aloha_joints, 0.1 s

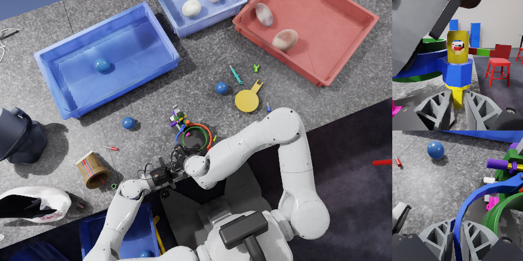R joints 18 -76 -27 -119 148 -11 -63, 388 68 161, 59 19 -79, 30 -95 0, 8. L joints 42 -24 -4 -95 -57 -28 -46, 330 62 118, 4 -99 -15, -100 -4 -3, 11. Camera 191 77 1257, 22 -10 -97, -41 -91 0
[0.737, -0.427, -0.065, -1.661, -0.991, -0.492, -0.807, 0.14, 0.321, -1.331, -0.478, -2.081, 2.591, -0.187, -1.099, 0.10]

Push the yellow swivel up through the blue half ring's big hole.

[0.736, -0.427, -0.065, -1.662, -0.991, -0.489, -0.807, 0.00, 0.321, -1.331, -0.478, -2.081, 2.591, -0.187, -1.099, 0.00]
